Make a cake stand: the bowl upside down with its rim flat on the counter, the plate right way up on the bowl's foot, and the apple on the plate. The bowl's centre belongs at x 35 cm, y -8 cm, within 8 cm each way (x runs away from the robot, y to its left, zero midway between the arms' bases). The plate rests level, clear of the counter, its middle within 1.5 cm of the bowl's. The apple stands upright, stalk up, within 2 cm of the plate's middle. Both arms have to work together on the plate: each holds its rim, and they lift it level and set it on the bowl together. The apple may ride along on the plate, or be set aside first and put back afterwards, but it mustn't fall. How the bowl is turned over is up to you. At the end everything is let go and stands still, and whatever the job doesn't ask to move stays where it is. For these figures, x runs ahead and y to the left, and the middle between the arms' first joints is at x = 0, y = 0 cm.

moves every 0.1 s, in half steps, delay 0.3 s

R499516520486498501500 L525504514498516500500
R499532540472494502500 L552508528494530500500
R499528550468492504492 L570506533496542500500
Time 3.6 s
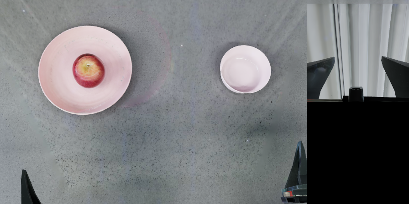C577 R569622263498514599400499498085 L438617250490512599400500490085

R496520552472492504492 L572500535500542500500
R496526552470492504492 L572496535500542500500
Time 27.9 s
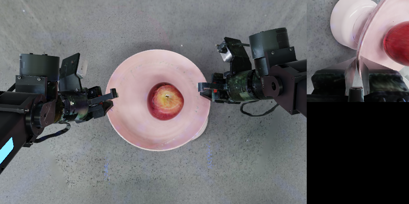C577 R526661293447584512415447492006 L476659286553582524418556489006

R512484499504500506500 L514494501
R510484499504500506500 L512494501
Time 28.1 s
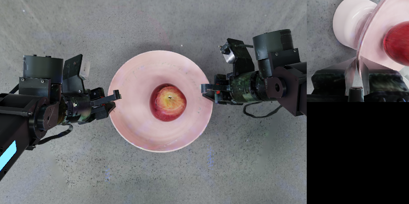C577 R528661292447584512415447492006 L478659286553582524418556489006

R510484501504500506500 L510492503
R510484501504498506500 L510494503
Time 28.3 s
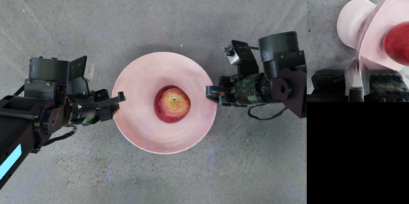C577 R530661291447584512415447492006 L479659285553582524418556489006

R508484501504498506500 L508494503
R502484502 L504494504
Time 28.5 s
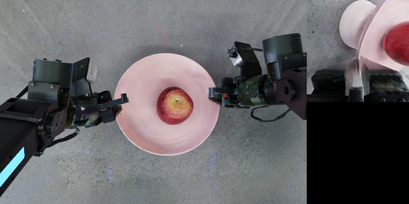C577 R531661291446584513416447492006 L481659284552582524418556489006

R498484504504500506500 L499494508
R496484506504500506500 L497494510
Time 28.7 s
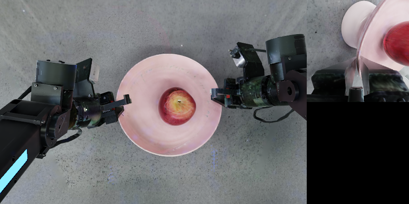C577 R532661290446583512416447492006 L482659284552582524418556489006

R496484506504500506500 L497494508
R496484506504500506500 L497494510
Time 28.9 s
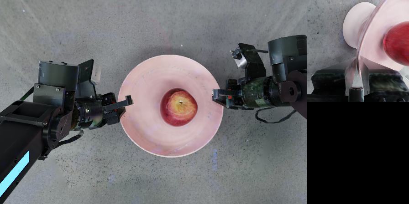C577 R532661290446583512416447491006 L482659283552582524418556489006

R496484506504500504500 L497494510
R496486506 L497496508
R496490504 L496498506
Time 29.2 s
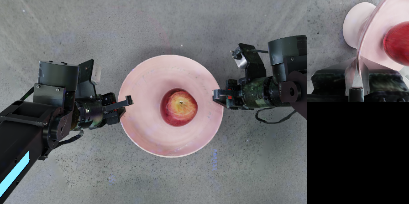C577 R532661290446583513416447491006 L482659284553582524418556489006

R496492502 L496498504
R496494500
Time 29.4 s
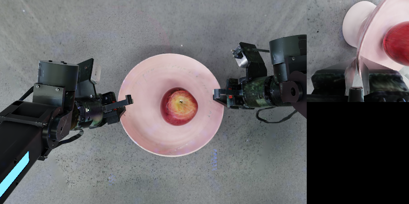C577 R532660290446583514416447491006 L482658284553581525418556490006

R496496500
R496498500
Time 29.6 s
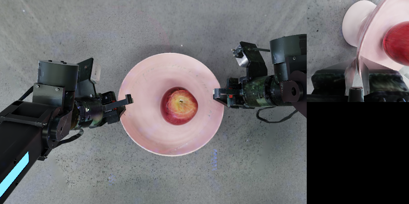C577 R532660291446583514416447491006 L482658284553581525418556489006

R496498500
hold
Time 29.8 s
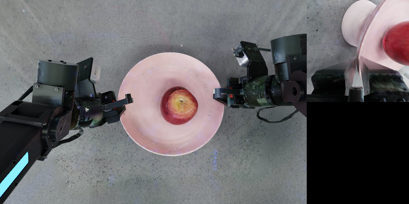C577 R532659291446583514416446491006 L482658284553581525418556489007

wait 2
R519500489 L521502489
R539500481 L543502481
R552508475 L554508476
R548516475 L550516475
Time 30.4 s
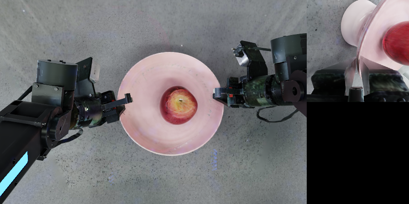C577 R533659290445582514417446491006 L483658284552581526418556489007

R527524484 L529526484
R511528493 L512530495
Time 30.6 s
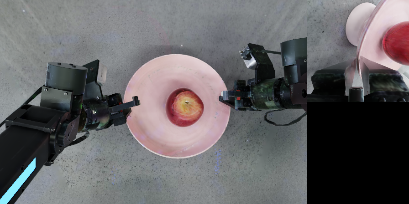C577 R538659288445582514417446491006 L488658282552581526418556489007

R500524500 L502526498
R498520498 L502520496
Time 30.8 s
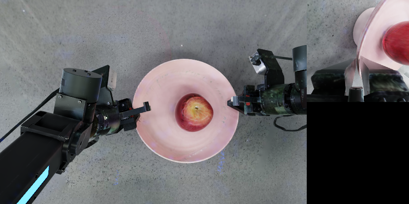C577 R541661286445582514417445491006 L491660280552581525418556489007

R498510498500500500518 L502512498500502500518
R500506496500500500518 L502508496500502500518
